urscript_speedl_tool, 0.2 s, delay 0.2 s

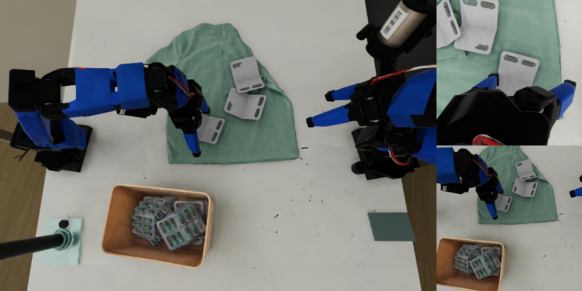R 146 364 154, -60 74 30, 67 26 69, 61. L -58 445 160, 29 96 5, -11 9 -99, 78. Camera 498, -7 97 24, 100 7 0

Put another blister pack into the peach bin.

speedl(in_tool([0.000, 0.000, 0.000, 0.00, 0.00, 0.00]), a=5) # right
rq_move(119) # right
speedl(in_tool([0.000, 0.000, 0.000, 0.00, 0.01, -0.02]), a=5) # left
rq_move(82) # left
